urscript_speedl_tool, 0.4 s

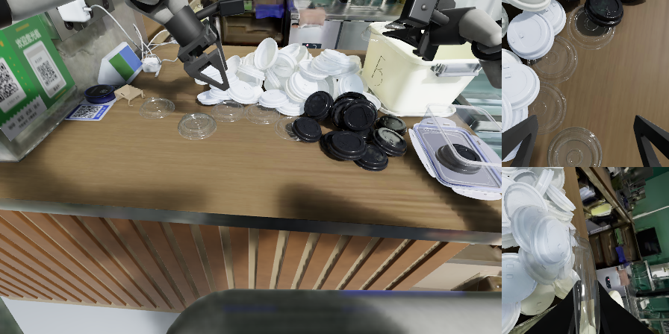R 293 170 567, -54 29 79, 22 -86 47, 10. L -56 233 490, 55 84 4, 11 -2 -99, 82. Base. Camera 373, 0 72 70, 100 -1 0

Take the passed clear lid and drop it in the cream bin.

speedl(in_tool([-0.122, 0.069, -0.024, -0.04, -0.39, 0.41]), a=5) # right
rq_move(228) # right
speedl(in_tool([-0.119, -0.005, -0.037, 0.21, -0.20, -0.11]), a=5) # left
rq_move(20) # left
set_base([0.000, 0.000, 0.000])
